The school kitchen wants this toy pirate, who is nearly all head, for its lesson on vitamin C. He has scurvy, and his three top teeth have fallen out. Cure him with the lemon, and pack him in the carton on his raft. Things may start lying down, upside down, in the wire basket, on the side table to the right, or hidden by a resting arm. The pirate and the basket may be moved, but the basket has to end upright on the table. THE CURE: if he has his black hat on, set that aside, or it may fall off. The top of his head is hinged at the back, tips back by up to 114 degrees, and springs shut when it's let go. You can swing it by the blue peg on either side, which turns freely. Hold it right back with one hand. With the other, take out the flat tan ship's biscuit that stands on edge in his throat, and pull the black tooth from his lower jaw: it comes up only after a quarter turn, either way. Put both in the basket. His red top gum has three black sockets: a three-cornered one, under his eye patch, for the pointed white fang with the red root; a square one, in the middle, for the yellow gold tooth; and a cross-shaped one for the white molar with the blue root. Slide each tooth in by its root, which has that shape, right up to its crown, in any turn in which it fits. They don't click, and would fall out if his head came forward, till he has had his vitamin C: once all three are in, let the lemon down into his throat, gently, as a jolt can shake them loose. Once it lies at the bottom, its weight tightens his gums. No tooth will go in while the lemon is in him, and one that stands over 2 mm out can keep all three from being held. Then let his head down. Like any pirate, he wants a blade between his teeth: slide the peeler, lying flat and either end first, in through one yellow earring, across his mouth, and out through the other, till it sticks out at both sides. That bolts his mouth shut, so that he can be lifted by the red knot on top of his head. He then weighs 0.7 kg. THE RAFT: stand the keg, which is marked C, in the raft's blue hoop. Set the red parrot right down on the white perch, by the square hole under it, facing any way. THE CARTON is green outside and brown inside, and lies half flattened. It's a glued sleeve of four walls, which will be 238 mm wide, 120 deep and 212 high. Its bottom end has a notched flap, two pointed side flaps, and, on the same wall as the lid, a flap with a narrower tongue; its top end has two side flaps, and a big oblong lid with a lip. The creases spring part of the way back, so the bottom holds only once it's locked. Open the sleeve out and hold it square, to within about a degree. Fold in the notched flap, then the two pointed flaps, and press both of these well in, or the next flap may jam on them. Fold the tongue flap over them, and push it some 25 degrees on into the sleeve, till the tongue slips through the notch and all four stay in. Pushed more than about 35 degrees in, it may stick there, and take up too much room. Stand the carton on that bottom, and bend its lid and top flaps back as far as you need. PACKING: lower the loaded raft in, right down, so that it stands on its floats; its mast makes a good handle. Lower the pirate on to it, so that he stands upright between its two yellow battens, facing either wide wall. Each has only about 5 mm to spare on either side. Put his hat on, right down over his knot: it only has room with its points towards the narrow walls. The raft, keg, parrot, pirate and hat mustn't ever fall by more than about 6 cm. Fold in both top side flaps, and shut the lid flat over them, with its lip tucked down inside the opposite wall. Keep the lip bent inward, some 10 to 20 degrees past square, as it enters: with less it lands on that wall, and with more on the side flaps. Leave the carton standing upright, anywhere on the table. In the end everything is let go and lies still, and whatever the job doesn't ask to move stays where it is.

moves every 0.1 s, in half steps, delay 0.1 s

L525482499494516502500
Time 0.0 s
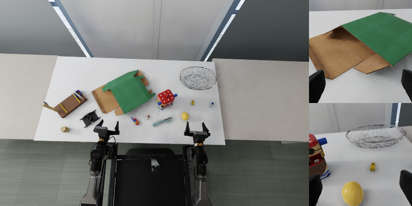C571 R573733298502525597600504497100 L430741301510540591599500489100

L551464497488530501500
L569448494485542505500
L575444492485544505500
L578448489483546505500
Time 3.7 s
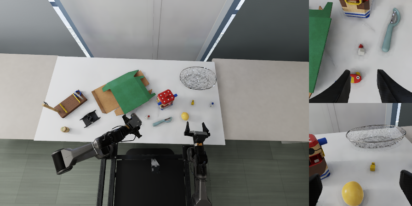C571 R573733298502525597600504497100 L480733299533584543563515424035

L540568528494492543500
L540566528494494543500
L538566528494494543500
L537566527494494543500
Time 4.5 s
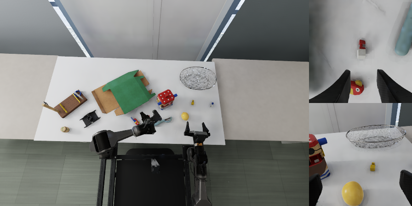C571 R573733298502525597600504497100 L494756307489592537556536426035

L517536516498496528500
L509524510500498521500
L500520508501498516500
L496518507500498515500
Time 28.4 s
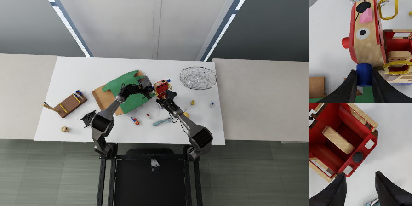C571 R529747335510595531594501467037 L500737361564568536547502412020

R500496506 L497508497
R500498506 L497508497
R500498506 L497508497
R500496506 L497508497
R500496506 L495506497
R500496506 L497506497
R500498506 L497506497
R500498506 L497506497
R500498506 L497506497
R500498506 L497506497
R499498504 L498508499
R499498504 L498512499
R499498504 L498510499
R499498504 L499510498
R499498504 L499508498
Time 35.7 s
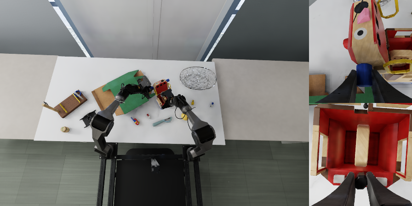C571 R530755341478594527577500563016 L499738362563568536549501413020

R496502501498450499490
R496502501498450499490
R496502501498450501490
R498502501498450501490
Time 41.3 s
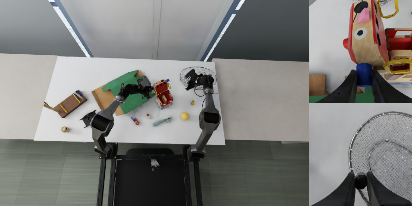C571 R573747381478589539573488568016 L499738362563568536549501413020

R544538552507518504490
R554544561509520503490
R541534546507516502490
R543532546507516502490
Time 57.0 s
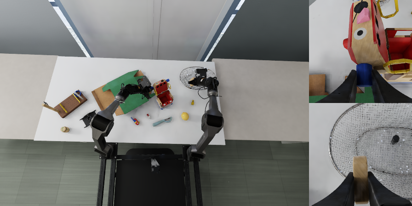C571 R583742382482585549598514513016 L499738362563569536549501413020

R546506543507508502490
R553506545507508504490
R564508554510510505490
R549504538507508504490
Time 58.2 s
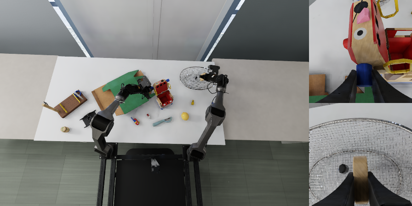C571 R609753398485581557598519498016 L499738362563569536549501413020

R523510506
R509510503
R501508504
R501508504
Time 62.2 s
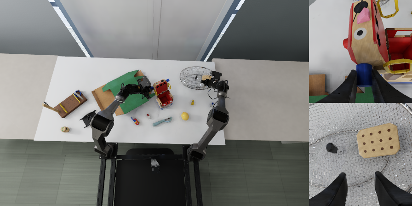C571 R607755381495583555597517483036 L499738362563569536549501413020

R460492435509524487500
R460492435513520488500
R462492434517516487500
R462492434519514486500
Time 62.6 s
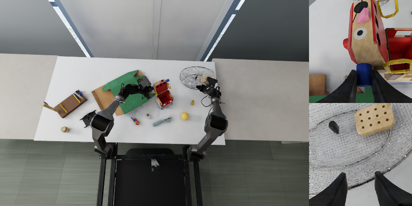C571 R601756370505582558595513473036 L499738362563569536549501413020

R470490448517508487500
R476488461516504489500
R472492456517498489500
R465498444519496486500
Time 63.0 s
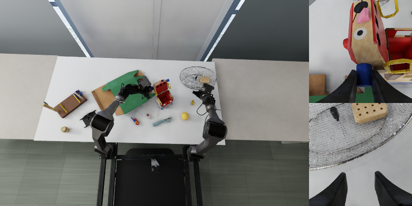C571 R597756361512577562595509470036 L499738362563569536549501413020

R460502437518494484500
R457504433520494484500
R457506433521494486500
R470500457516496489500
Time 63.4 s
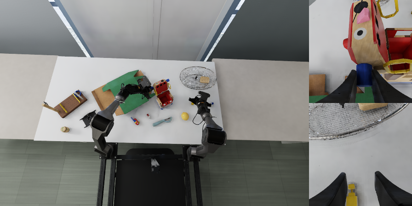C571 R590759349516571568596504474036 L499738362563569536549501413020

R474504462512498492500
R475508464511500495500
R475514459511500495500
R478512463509498495500
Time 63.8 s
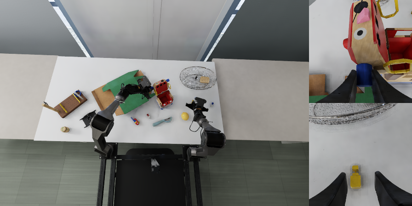C571 R585762341517568571597501476036 L499738362563569536549501413020

R483504472510498497500
R490506486508500500500
R491508498506500500500
R492512502
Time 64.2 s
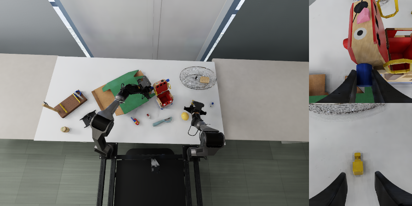C571 R584763339518566573597502475036 L499738362563569536549501413020

R492518500
R493520498501496498500
R493520498
R494518500
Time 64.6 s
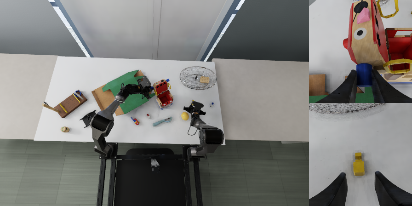C571 R583766340518565574597501475036 L499738362563569536549501413020

R493512498
R493508498
R495504497
R494504495
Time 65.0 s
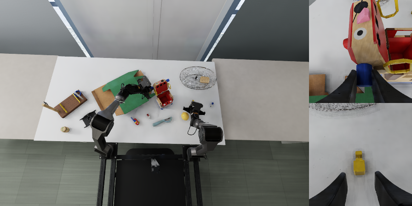C571 R583767340518565574597501475036 L499738362563569536549501413020

R494502495
R494502495
R494504495
R494504495
R496504495
R496502495
R497502497
R494504495
R494502495
R498514509503498497500
R503522518
R503522524505498496500
R502514529507498496500
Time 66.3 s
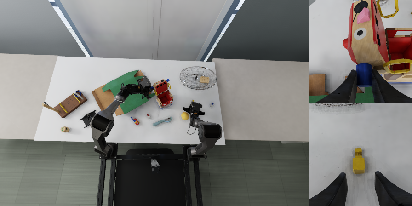C571 R583771341518565573597500476036 L499738362563569536549501413020

R503506524507498496500
R502504522506498498500
R502504520
R502506520
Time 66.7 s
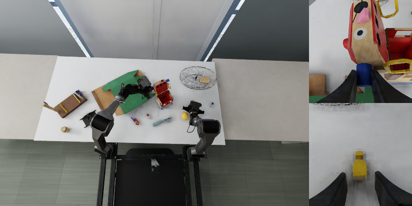C571 R584773344519564574597499476036 L499738362563569536549501413020

R504506520
R504504520
R503500516506500498492
R501496510506500498492
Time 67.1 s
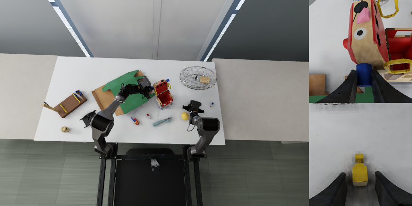C571 R585775346519564574597499476033 L499738362563569536549501413020

R500496506504500499485
R500496506504500499485
R500496506504500499486
R498496507504500499489
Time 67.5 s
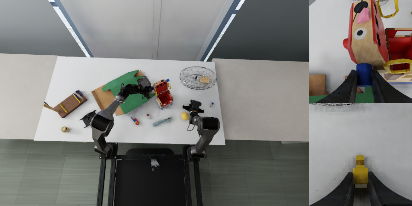C571 R585775346519564575597499476018 L499738362563569536549501413020

R497496505504500499493
R497496505504498499493
R499496504504498499493
R497496505
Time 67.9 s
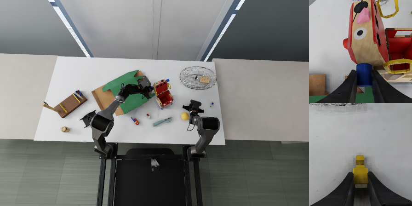C571 R585775346519564575597499476017 L499738362563569536549501413020

R499496504
R499496504
R499496504
R499496504
R499496504
R499496504
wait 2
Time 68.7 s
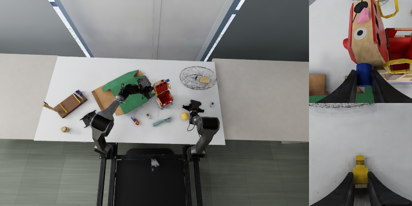C571 R585775347519563576597499477017 L499738362563569536549501413020

hold
R489468499498498501490
R479436500499494502490
R442412494493478504490
R410406491489466505490
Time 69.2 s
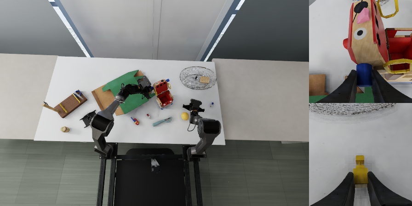C571 R582767347515563576598500480017 L499738362563569536549501413020

R388410481485458505490
R381410473482456503490
R381412471480456502490
R380412469478458504490
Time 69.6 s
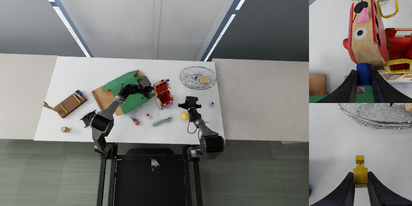C571 R564751345496569573600503503017 L499738362563569536549501413020

R382414476477460500490
R386416482477458494490
R388420496480456487490
R387422504480456483490
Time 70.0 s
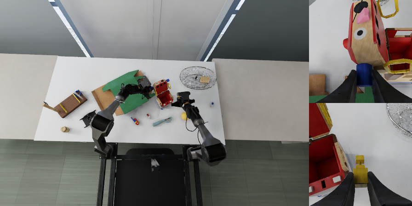C571 R545737345481576562597504525017 L499738362563569536549501413020

R400440513484462482490
R417460516487470483490
R436474515490478486490
R451482512490482488490
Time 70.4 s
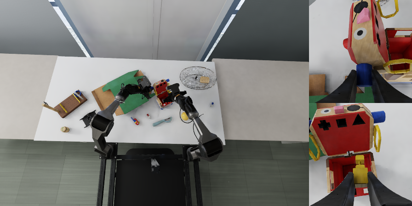C571 R529727349476581554591499542017 L499738362563569536549501413020

R462492513493488492490
R471500515496490493490
R475506516496492495490
R480504510496494495490
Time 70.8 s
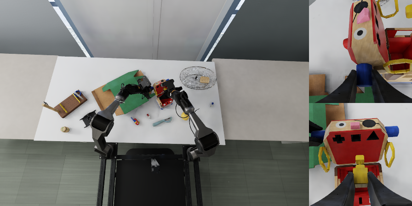C571 R523727354476582551589497546017 L499738362563569536549501413020

R485504506496496495490
R487506506
R489506505
R489508505
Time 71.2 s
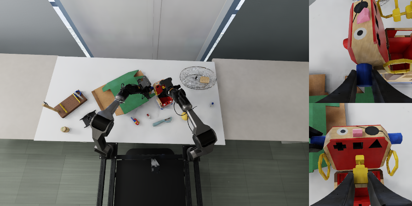C571 R522728356476583551588496547017 L499738362563569536549501413020

R490506507
R490504503
R493502498
R494500493
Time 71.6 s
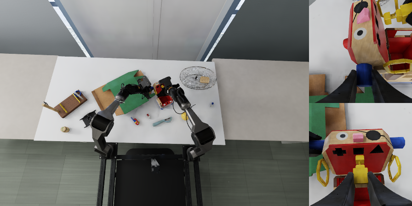C571 R521729358477583551588496547017 L499738362563569536549501413020

R496500493
R496500493
R496500493
R496498493
R496498493
R498498492
R498500494
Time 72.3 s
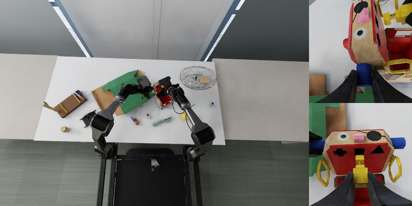C571 R521728357477583550588496548017 L499738362563569536549501413020

R498500494
R498500494
R498500494
R498500494
R498500494
R498500494
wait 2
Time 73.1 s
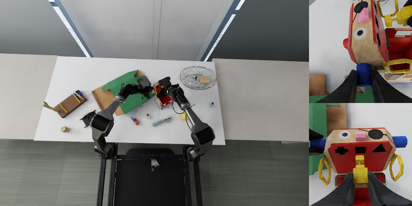C571 R521729357477584550588496548018 L499738362563569536549501413020

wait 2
R499500504501498504490
R498500509502498508490
R498502513503498510490
R499504517505500511490
R496508516504500507490
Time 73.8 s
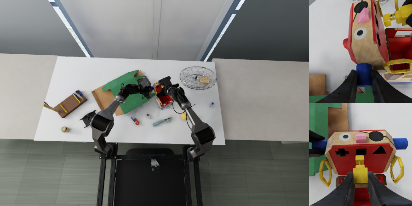C571 R520728358474582550587498549018 L499738362563569536549501413020

R496512516
R498512513
R496510514
R496504514
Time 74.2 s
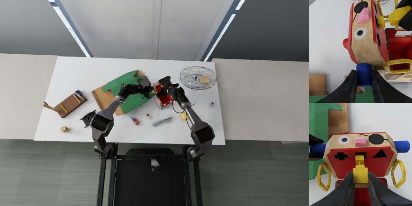C571 R520730359473582550587499549018 L499738362563569536549501413020

R497498511
R498498509
R498498509
R498498509
R498498509
R498498509
R498498509
R500498506
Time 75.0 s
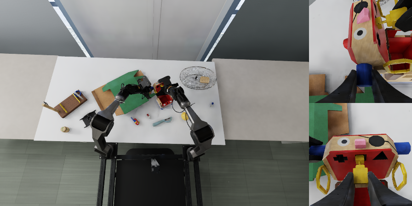C571 R519730360473582550587499549018 L499738362563569536549501413020

R500498506
R500498506
R500498506
R500498506
R500498506
R499498504
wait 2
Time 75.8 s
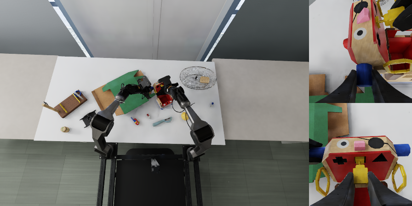C571 R519730361472581551587499549018 L499738362563569536549501413020

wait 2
R497502505
R497506509
R494506514
R492506515
R495504510
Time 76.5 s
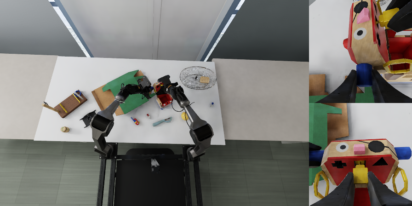C571 R518731362472581551587499549018 L499738362563569536549501413020

R495504510
R493506511
R494504508
R497502505
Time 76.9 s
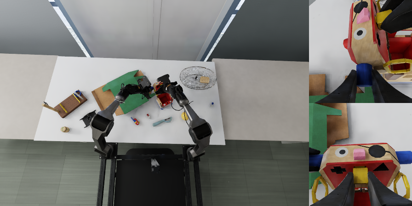C571 R518732364472582551587499549018 L499738362563569536549501413020

R497502505
R497502505
R497502503
R497502503
R497502505
R497502505
R497502503
R497502505
R497502505
R497502505
R497502505
R497502505
R497502503
R497502503
R495504506
R494504508
R494504508
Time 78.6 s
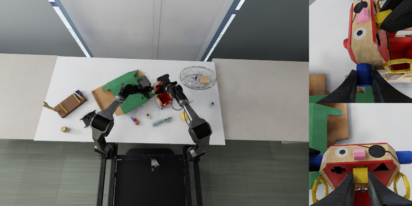C571 R517732364472582551587499549018 L499738362563569536549501413020

R495504506
R497504505
R497504503
R497504503
R497504503
R497504503
R497504503
R497504503
R497504503
R497502503
R499502504
R499502504
R499502504501500502514
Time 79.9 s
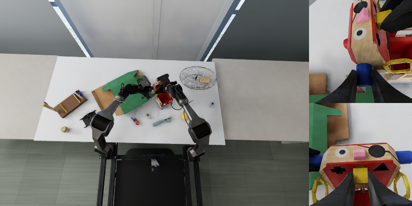C571 R517732364472582551587499549018 L499738362563569536549501413020

R497504505501500502508
R499504502
hold
hold
